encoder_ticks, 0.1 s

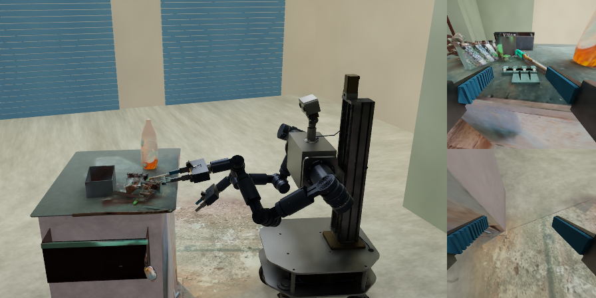R joints 112 -91 74 77 -10 -52 -157, 640 -417 -450, 75 0 -66, -4 -100 -4, 92. L joints -140 -106 141 -86 38 83 -53, 756 195 24, 98 11 -16, 11 -99 0, 75. Torso joints 227. Base. Camera 670 2029 820, -7 -94 -34, -100 8 0
3318,1017,2893,2927,1935,1457,266,92,458,841,3657,1075,2481,2997,1440,75,227,0,0,2048

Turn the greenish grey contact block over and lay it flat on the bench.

3318,1017,2893,2927,1935,1457,266,92,454,841,3653,1092,2479,2985,1434,75,227,0,0,2048
